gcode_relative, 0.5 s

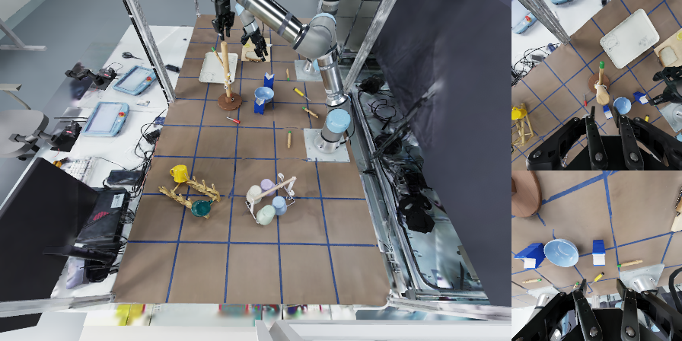R 381 -180 216, -48 14 -86, -28 -96 0, 64. L 605 25 444, 2 -2 -100, -62 -79 0, 38. Camera 447 1137 1015, -2 -49 -87, -100 -1 3

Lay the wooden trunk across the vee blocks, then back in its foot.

T1 G91 G1 X0.0 Y0.0 Z0.0 A0.0 B0.0 C0.0 S63.8
T2 G91 G1 X-0.8 Y0.9 Z0.5 A0.0 B0.0 C0.0 S38.1
